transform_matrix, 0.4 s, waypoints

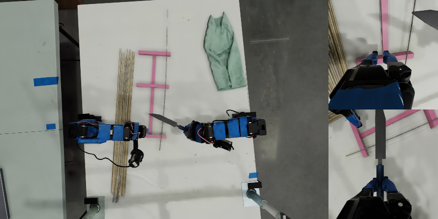R -10 -77 112, -1 28 -96, 89 -44 -14, 15. L -17 96 53, -1 -26 -96, -10 -96 26, 16. Camera 27 24 809, 6 -1 -100, -2 -100 1
right matrix: 0.459 0.889 -0.014 -0.010 0.854 -0.437 0.282 -0.077 0.245 -0.141 -0.959 0.112; gripper: 0.015
left matrix: 0.995 -0.101 -0.013 -0.017 -0.101 -0.959 -0.264 0.096 0.014 0.264 -0.964 0.053; gripper: 0.016

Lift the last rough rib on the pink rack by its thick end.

right matrix: 0.458 0.889 -0.014 -0.010 0.854 -0.436 0.283 -0.077 0.246 -0.142 -0.959 0.112; gripper: 0.000
left matrix: 0.991 -0.118 -0.067 -0.090 -0.132 -0.957 -0.258 0.029 -0.034 0.264 -0.964 0.048; gripper: 0.018
